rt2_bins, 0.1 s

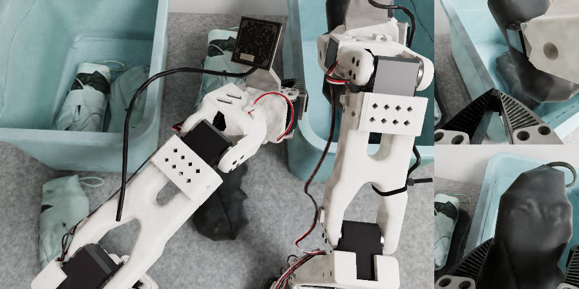R 279 -153 235, 76 -7 -65, 7 -98 18, 63. L 216 -101 220, 64 -62 -46, -50 -79 36, 0. Camera 1 -2 563, 40 -1 -92, 0 -100 1

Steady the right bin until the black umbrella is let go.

0 128 123 124 127 130 124 163 128 126 119 128 130 126 255
